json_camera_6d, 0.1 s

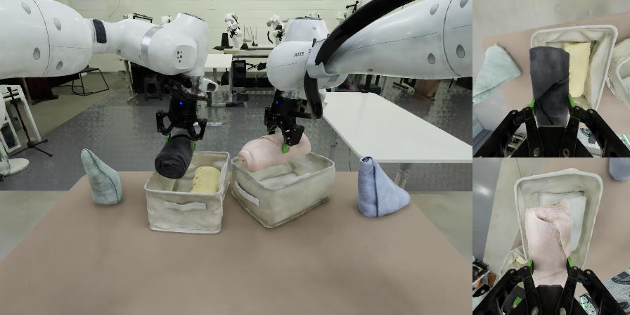R 124 -38 787, -9 79 61, 51 56 -65, 68. L -168 -33 782, -18 85 49, 98 18 5, 66. Camera 556, 0 -88 -48
{"right": {"position": [0.124, -0.038, 0.787], "rotation": [0.853, -0.254, 0.455, 0.514, 0.561, -0.649], "gripper": 0.068}, "left": {"position": [-0.168, -0.033, 0.782], "rotation": [0.047, -0.485, 0.873, 0.982, 0.184, 0.049], "gripper": 0.066}}

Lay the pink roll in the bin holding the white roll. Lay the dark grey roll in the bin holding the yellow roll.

{"right": {"position": [0.129, -0.041, 0.797], "rotation": [0.856, -0.247, 0.454, 0.507, 0.568, -0.648], "gripper": 0.028}, "left": {"position": [-0.163, -0.034, 0.785], "rotation": [0.048, -0.483, 0.874, 0.981, 0.189, 0.050], "gripper": 0.026}}
